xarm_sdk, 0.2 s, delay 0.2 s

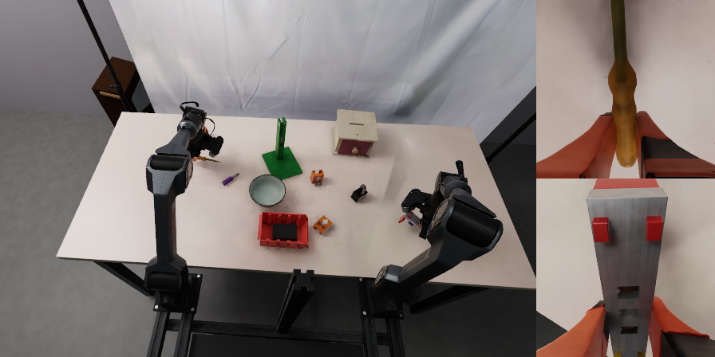R 193 -465 83, -15 -17 -97, 77 -64 0, 28. L 474 321 55, 6 20 -98, -98 22 -2, 16. Camera -193 48 943, 54 0 -84, 2 -100 2
right.set_servo_cartesian([193.2, -464.5, 83.2, -179.8, 13.2, 50.6])
right.set_gripper_position(238)
left.set_servo_cartesian([474.1, 320.8, 54.6, -178.9, 12.1, -102.3])
left.set_gripper_position(132)

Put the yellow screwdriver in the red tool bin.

right.set_servo_cartesian([193.1, -464.4, 83.1, -179.7, 13.3, 50.6])
right.set_gripper_position(0)
left.set_servo_cartesian([436.9, 303.9, 57.7, -179.1, 8.5, -82.7])
left.set_gripper_position(0)
